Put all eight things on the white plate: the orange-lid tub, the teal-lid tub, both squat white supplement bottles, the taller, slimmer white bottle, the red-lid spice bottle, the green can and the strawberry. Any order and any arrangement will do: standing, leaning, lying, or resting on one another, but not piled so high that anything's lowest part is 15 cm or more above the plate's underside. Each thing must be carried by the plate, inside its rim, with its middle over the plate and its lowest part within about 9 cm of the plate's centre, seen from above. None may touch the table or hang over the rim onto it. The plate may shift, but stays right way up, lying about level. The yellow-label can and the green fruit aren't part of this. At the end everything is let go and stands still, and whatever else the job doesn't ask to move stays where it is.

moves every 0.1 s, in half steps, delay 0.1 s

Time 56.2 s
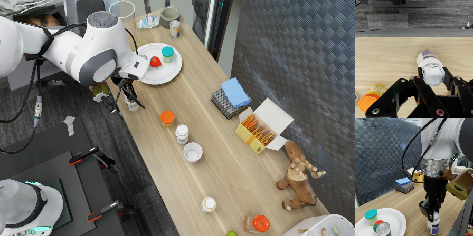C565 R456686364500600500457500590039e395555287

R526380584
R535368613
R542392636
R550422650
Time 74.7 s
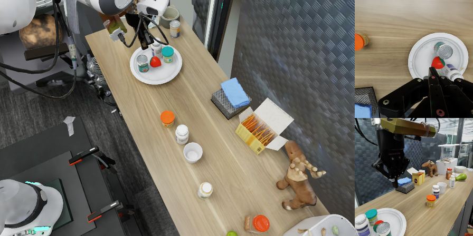C565 R467657401500600504455497589000e407562299

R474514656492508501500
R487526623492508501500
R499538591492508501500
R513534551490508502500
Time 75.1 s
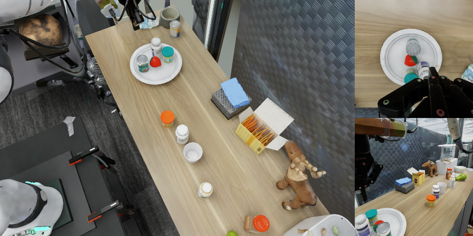C565 R461658418500600504455496589000e412567308

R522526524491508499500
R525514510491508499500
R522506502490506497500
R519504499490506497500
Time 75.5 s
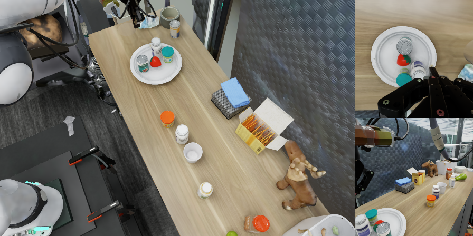C565 R462661422499600503455496589000e415571311

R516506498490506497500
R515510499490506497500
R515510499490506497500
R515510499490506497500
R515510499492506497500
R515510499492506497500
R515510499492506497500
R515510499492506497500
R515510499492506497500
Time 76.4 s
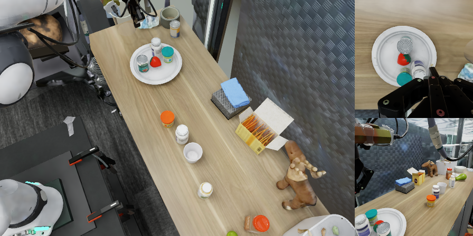C565 R463660421499600503455497590000e415571312

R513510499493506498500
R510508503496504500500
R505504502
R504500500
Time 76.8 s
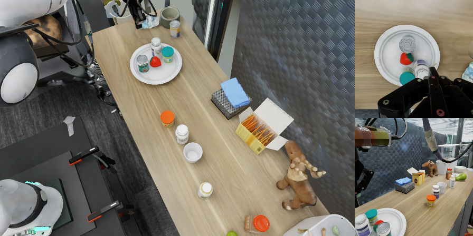C565 R464662421500600501457499590000e416572313

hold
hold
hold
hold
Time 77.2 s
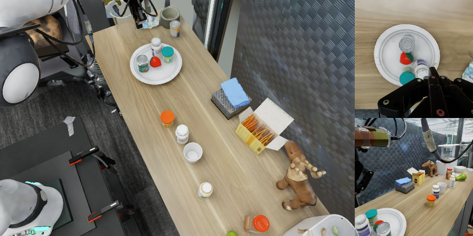C565 R464661421500600500458500591000e416573313

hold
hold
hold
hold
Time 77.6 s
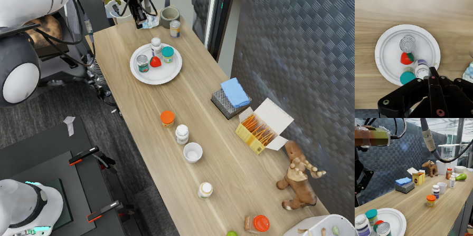C565 R464661421500600500458500591000e416573313

R506502487500500500540
R511500474500500500540
R525500432500500500540
R537500396500498500540
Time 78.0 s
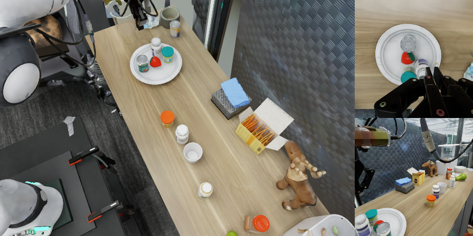C565 R466662420500600499459501591020e416572311

R548498353500498500540
R553494327503496501533
R551492315507496502524
R545492311507496502516
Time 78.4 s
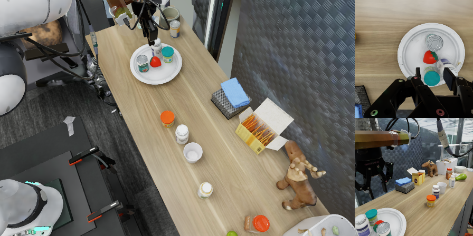C565 R476662400500600496459503591054e414567303

R540494311509496501508
R537496314508496499500
R536498317508496499500
R537500318510496498500
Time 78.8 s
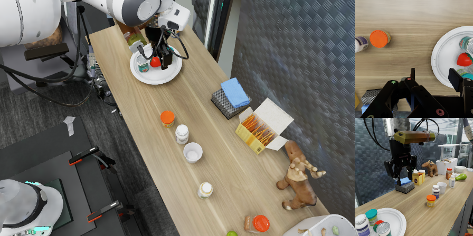C565 R486661373499600495459504591061e409560292

R537500323510496498500
R539502324510496498500
R540502326510496498500
R539502330510496498500
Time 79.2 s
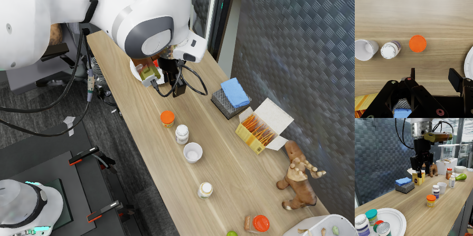C565 R497661343498600495459504591061e403556284

R540502332510498498500
R542500336511498496500
R544500337511496496500
R545502339511496496500
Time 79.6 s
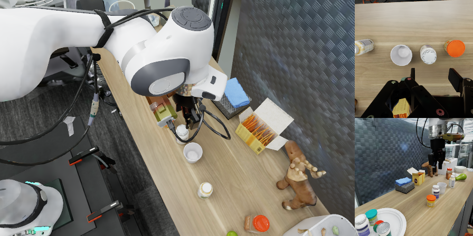C565 R505661320498600495459504591061e402555279

R546508341511496496500
R546516343511496496500
R544546354511496496500
R545576367509496496500
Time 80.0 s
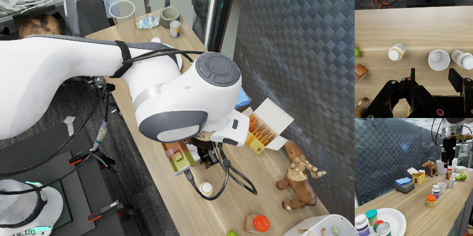C565 R514663291498600496459503591061e405556275

R536586405509496496500
R529582435509496496500
R516556470509496495500
R510530492509498495500
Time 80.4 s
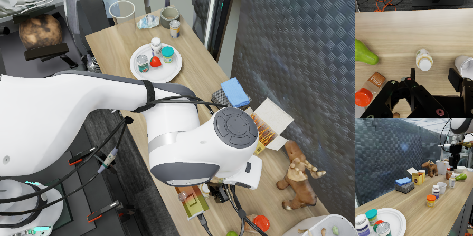C565 R518673280497600496458502591061e409557274

R504510500509498495500
R501500504509498495500
R501498504508498493500
R501498504508498493500
R503512503510498492500
R503528503510498492500
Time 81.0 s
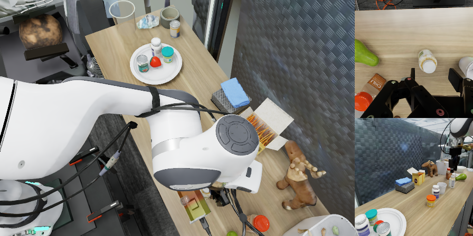C565 R518674280497600496458502591061e412558274

R503548503510498494500
R499564503509498495500
R498564501509498495500
R498554501509498495500
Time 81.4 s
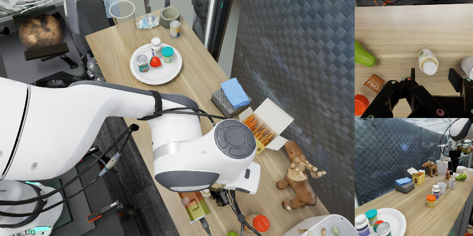C565 R519681280498600497458502591061e414559274

R497534499509498495500
R497518499509498495500
R497506499509498495500
R497502499508498493500
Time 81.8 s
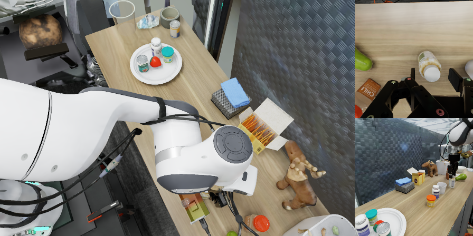C565 R519685281497600497458502591061e417560275

R499502498508498493500
R497502499508498493500
R497502499509498495500
R497502497509500495500
